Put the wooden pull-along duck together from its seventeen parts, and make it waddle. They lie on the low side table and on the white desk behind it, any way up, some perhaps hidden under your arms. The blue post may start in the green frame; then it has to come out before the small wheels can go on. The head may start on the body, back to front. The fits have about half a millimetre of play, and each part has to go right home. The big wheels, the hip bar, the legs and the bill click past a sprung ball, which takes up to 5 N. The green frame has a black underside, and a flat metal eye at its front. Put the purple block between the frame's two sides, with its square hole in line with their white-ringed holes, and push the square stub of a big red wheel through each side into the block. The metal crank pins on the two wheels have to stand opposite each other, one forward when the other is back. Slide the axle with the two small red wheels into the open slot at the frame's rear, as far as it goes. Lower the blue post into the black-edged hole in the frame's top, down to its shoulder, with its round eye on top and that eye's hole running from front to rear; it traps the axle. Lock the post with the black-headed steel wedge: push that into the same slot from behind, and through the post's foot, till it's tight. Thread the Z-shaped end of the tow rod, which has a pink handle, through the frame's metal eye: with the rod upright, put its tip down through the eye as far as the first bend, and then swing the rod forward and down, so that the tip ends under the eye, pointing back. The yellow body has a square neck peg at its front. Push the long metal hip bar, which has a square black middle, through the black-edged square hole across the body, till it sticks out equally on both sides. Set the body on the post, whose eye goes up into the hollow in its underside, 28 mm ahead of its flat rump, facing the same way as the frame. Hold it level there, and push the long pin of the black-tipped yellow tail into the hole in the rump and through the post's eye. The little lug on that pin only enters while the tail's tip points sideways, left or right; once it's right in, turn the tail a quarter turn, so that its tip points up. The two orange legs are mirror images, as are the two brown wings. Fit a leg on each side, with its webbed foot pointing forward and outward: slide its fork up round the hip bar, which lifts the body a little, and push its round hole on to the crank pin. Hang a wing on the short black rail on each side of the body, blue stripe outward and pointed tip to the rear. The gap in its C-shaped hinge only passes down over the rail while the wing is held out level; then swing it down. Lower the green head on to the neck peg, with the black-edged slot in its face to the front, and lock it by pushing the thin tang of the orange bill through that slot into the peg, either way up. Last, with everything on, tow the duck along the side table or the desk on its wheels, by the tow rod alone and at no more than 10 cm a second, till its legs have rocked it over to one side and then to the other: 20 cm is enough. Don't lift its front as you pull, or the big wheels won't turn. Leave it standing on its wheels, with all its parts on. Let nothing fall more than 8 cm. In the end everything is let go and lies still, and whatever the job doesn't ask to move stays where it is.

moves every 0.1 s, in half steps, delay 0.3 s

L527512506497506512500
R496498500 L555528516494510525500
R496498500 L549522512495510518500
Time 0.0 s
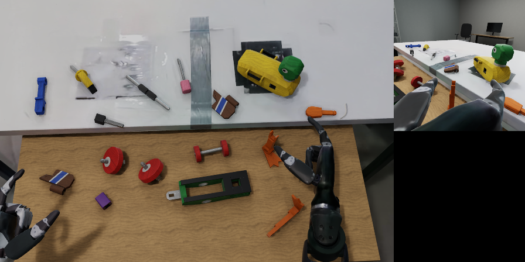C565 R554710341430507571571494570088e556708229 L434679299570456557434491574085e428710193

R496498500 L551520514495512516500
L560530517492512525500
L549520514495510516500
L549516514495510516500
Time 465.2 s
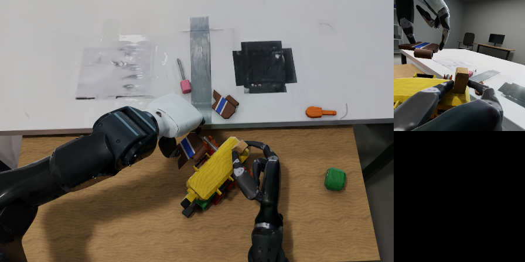C565 R524704332429500571570485570020e547710220 L497692330524595482567498575050e424667291

L504514498e511530487
L502518496
L498520498
L496518500
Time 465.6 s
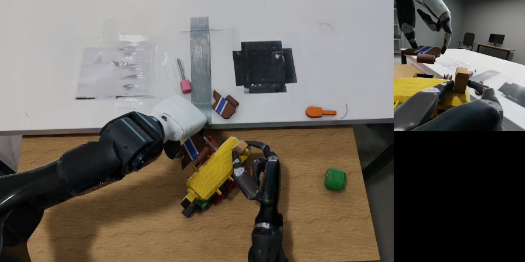C565 R524704332429500571570485570020e547710220 L498694331523596485566496575050e426669290

L498510500
L498506500
hold
hold
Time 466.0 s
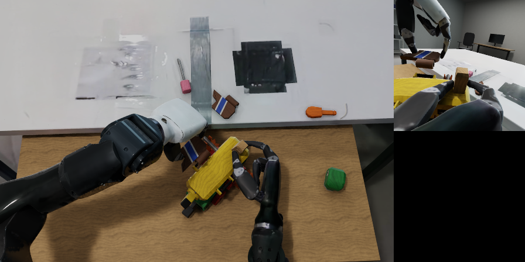C565 R524704332429500571570485570020e547710220 L498697330523596483566497575050e426672289

L502506498502502500490
L504510498
L504512496
L502512496
L502510496e507518491
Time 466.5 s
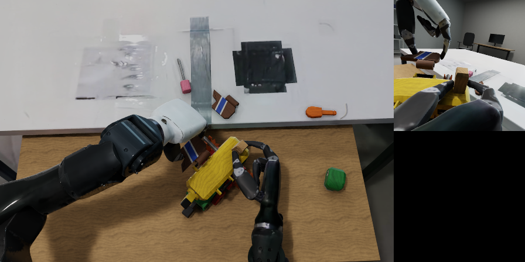C565 R524704332429500571570485570020e547710220 L498697331523596484566496575050e426673289

L502506496e507516491
L504504494
L504504496
hold
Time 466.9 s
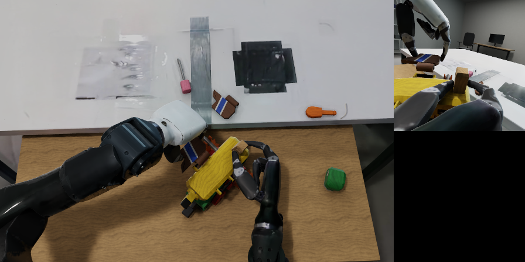C565 R524704332429500571570485570020e547710220 L498699331523596485567496574050e426674288

hold
hold
hold
hold
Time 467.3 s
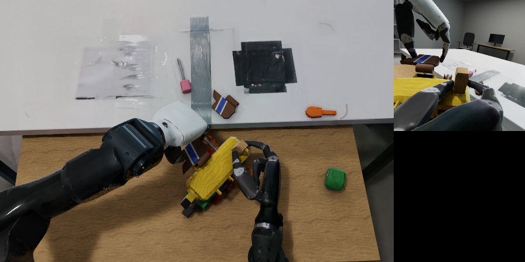C565 R524704332429500571570485570020e547710220 L498699330523596484567496574050e427675287

hold
L496502500502500502490
L492506503
L494506500
L496504500
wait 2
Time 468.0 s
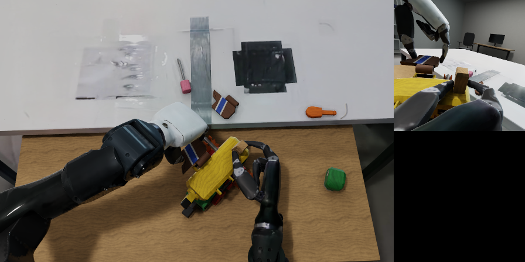C565 R524704332429500571570485570020e547710220 L498700330523596485567496574050e427675287

L496504502
L496508504
L496512502
L496512502
L494514502e505518490
